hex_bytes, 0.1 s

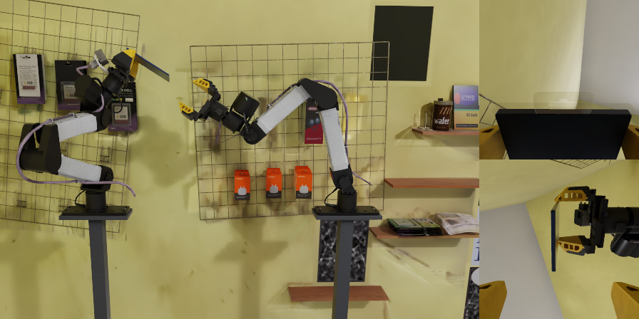R -160 99 1441, -85 -50 15, -53 79 -31, 75. L -338 -13 1459, 56 -76 31, 11 -31 -95, 80. Camera 667, 0 21 98, 100 -1 0

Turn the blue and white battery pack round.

80080080080080080032280080080080B7FD80D467
